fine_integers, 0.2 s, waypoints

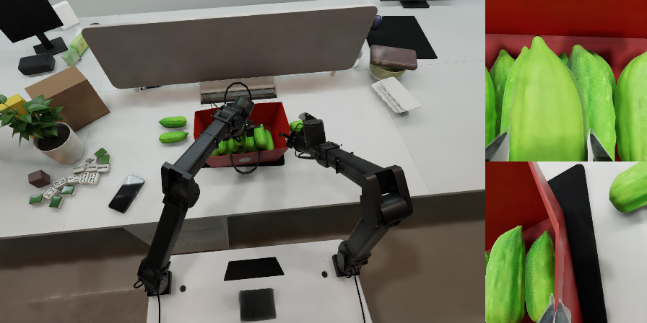R 457 -186 110, 71 28 -65, -15 -84 -53, 3. L 494 9 121, 46 -7 -89, 3 -100 9, 51. Camera -99 29 918, 50 -3 -86, -9 -100 -2
45673,-18562,10971,-24536,4779,-9737,263,49411,851,12141,29743,699,7168,5126

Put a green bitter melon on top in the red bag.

45690,-18573,10964,-24542,4797,-9730,0,49309,858,12129,29662,727,7147,6626
